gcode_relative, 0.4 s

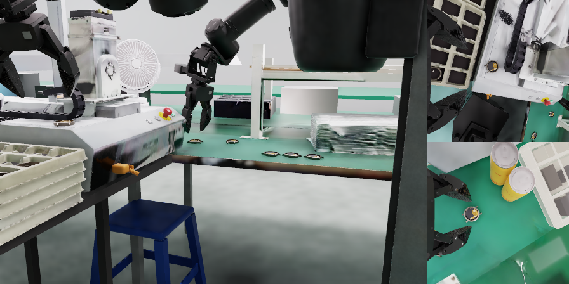R 556 -119 45, 21 -3 -98, -11 -99 1, 59. L 392 473 204, 23 -36 -91, -82 -57 2, 92. Camera -342 827 277, 64 -74 -21, -76 -65 0

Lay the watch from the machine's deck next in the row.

T1 G91 G1 X0.0 Y0.0 Z0.0 A0.0 B0.0 C0.0 S59.4
T2 G91 G1 X29.7 Y-39.1 Z-11.8 A1.9 B3.2 C1.4 S92.4
